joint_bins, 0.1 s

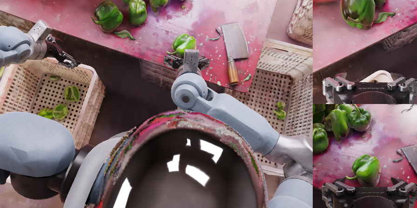R joints -22 68 -47 107 86 -25 74, 449 61 448, 61 18 -77, 28 -96 0, 104. L joints 9 4 65 -102 -67 17 10, 326 450 406, 36 -19 -91, -46 -89 1, 103. Camera 63 26 1431, 18 7 -98, 35 -94 0

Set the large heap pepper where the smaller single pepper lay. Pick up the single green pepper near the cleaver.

128 128 128 128 128 128 128 255 124 127 123 129 128 133 132 255
